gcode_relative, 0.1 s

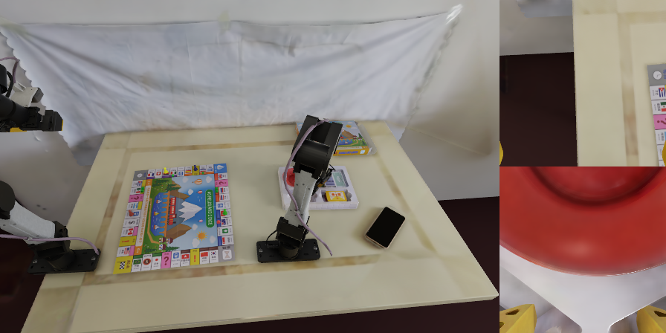R 237 -483 27, -7 3 -100, 71 -70 -7, 57. L 275 390 328, 52 0 -85, -1 -100 0, 94. Camera -437 -198 863, 70 -4 -72, -5 -100 1

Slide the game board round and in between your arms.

T1 G91 G1 X0.0 Y2.5 Z9.9 A-0.1 B0.0 C-0.2 S57.8
